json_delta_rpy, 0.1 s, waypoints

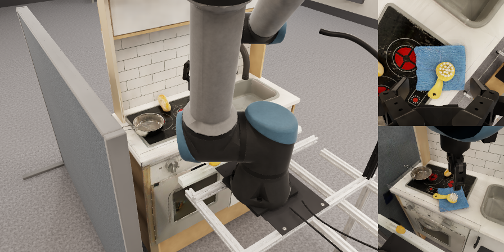R 335 -60 171, 0 -1 -100, -82 -58 0, 85. Camera -386 464 692, 68 -44 -59, -54 -84 0

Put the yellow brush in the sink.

{"arm": {"position": {"x": -15.0, "y": -1.0, "z": -36.4}, "rotation": {"roll": 0.4, "pitch": 0.3, "yaw": -2.2}}}
